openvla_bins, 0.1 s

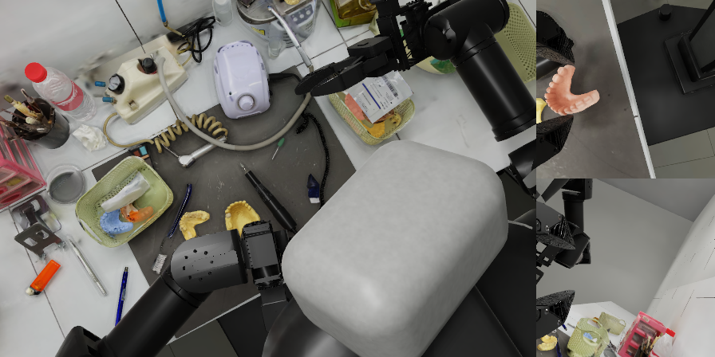R 65 -146 849, -84 47 -26, -39 -19 90, 53. L 8 140 1019, 7 13 99, -98 20 4, 63. Camera 1064, 0 -16 -99

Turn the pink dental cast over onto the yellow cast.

126 129 127 128 128 128 142 127 125 120 136 142 118 133
